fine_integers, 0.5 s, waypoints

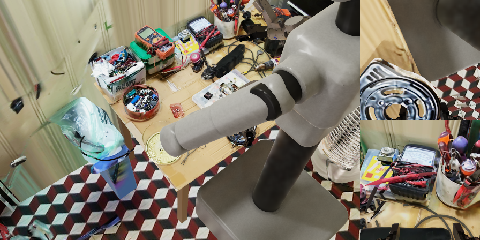R 468 -232 159, 80 12 -58, 15 -99 1, 70. L 150 60 38, 0 0 -100, -92 39 0, 43. Camera -252 703 1239, 43 -35 -83, -63 -77 1
46823,-23153,15902,-27335,-2145,-14027,7020,14973,6018,3820,17363,-26164,41,4331

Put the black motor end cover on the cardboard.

46823,-23153,15902,-27335,-2145,-14027,7020,14780,5871,1968,17364,-26139,46,2760
